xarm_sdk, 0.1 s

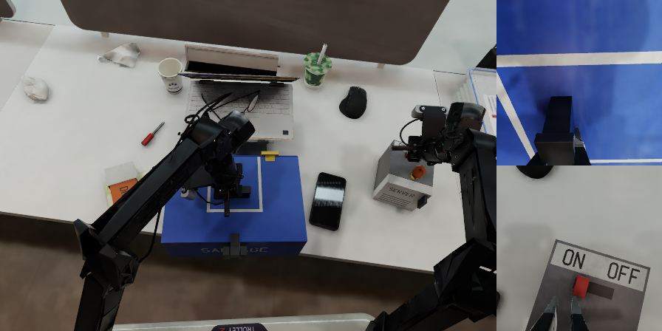R 430 -451 160, 52 -7 -85, -10 -99 2, 10. L 330 0 146, -1 -20 -98, 100 -1 0, 15. Camera 4 8 850, 49 -5 -87, -4 -100 4
right.set_servo_cartesian([429.7, -450.9, 160.2, 178.6, -31.9, -5.1])
right.set_gripper_position(100)
left.set_servo_cartesian([330.0, -0.1, 145.7, -179.9, 11.5, 89.2])
left.set_gripper_position(150)

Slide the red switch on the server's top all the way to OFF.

right.set_servo_cartesian([439.8, -453.2, 161.2, 179.2, -34.8, -12.1])
right.set_gripper_position(0)
left.set_servo_cartesian([330.2, 0.1, 145.7, -179.9, 11.5, 89.2])
left.set_gripper_position(0)
